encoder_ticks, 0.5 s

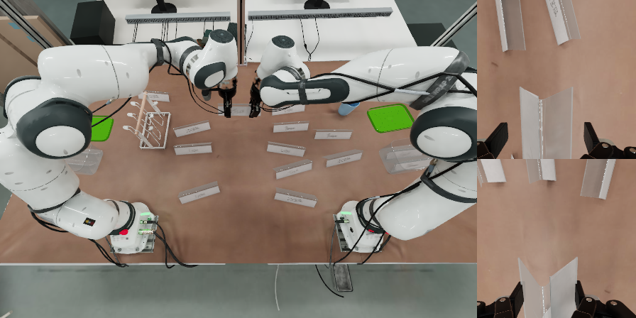R joints 25 22 20 -105 2 134 133, 468 -34 199, 0 21 -98, -100 2 1, 61. L joints -22 24 -27 -98 12 120 -141, 469 71 211, 0 1 -100, 100 -1 0, 89. Camera -53 22 936, 35 1 -94, -1 -100 -1
2334,2297,2274,857,2072,3575,3566,61,1796,2323,1746,929,2188,3408,439,89

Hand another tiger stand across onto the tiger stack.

2319,2275,2276,829,2083,3581,3546,22,1821,2263,1741,897,2154,3384,478,89
